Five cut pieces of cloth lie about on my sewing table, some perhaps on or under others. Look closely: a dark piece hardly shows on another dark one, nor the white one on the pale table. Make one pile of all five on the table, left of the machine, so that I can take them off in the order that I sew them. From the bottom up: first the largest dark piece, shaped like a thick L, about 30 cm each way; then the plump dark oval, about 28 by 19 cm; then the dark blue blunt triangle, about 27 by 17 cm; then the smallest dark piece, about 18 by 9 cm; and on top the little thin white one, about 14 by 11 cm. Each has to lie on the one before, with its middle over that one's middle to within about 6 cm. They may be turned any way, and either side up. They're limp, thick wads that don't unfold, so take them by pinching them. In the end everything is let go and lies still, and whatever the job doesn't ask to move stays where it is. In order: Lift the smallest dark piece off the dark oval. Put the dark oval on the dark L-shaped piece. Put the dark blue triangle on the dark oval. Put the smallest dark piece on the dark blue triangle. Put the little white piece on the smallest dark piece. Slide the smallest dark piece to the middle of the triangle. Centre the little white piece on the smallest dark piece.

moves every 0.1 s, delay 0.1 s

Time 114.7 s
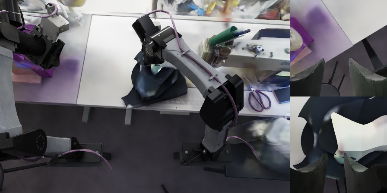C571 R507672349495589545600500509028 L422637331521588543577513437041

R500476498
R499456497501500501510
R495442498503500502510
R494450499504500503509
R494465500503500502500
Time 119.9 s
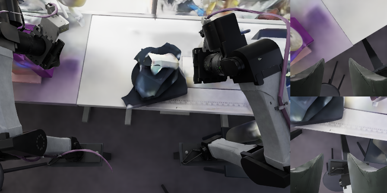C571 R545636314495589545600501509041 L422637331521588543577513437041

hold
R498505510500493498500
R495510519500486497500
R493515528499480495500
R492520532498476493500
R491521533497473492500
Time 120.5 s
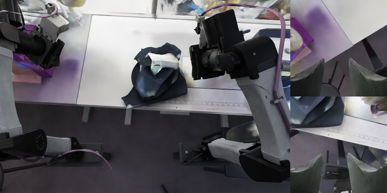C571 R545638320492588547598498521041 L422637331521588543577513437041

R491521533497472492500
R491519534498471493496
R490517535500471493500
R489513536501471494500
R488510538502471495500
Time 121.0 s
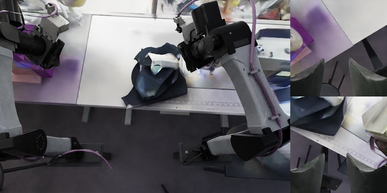C571 R542647332487592538585491552038 L422637331521588543577513437041

R489511539502472495500
R489512539502472495500
R489512539501471495500
R489512540502471495500
R489513539501471495494
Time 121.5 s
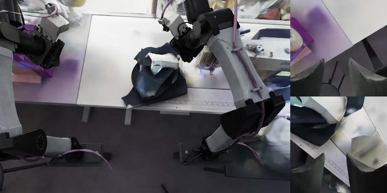C571 R539654346482593532562486578038 L422637331521588543577513437041

R490514536501472495494
R492509527501479497500
R493508523501482498500
R493506522501484498500
R492507523501485498500
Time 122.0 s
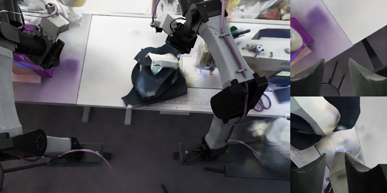C571 R537658357479594525536483592032 L422637331521588543577513437041

R493509520500487498500
R494508517500489499500
R495506515500490500500
R495505514500492500500
R496506514500492500500
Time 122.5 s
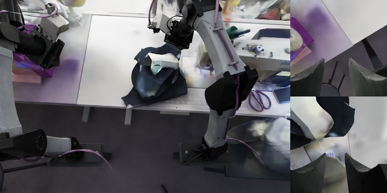C571 R535661363478595522522483596032 L422637331521588543577513437041

R495507513500493500500
R496507512500493500500
R496505509500496500500
R497504507
R497503505
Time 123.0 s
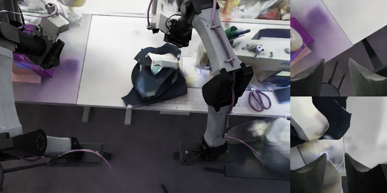C571 R535662365478595521514482597032 L422637331521588543577513437041

R497503505
R497504505
R498504503
R499503502
hold
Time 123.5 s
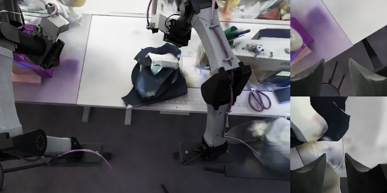C571 R534663366478595520514483597032 L422637331521588543577513437041

hold
hold
hold
R501509502498498495500
R502517503497497490500
R503527504495496484500
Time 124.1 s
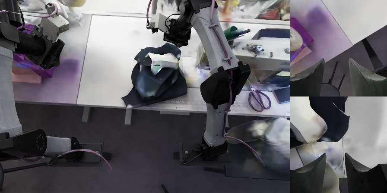C571 R534664367478596519513484598032 L422637331521588543577513437041

R505530505495495481500
R501519504498495485500
R500513502500496489500
R501509502502497492500
R501512500501498494500
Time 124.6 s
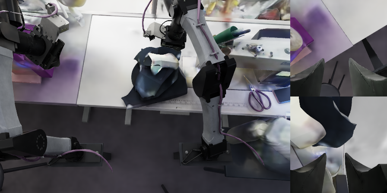C571 R536674369491599511508489599032 L422637331521588543577513437041

R500516497500498495500
R500512495499498495500
R499507494500498496500
R498505495501498497500
R498506494501498497500
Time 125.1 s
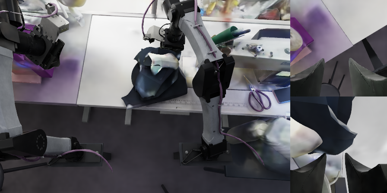C571 R536680370493599511507490599032 L422637331521588543577513437041

R498500494501498497500
R498494494502499497500
R498492495502499497500
R498492495502499498500
R498492495502498498500
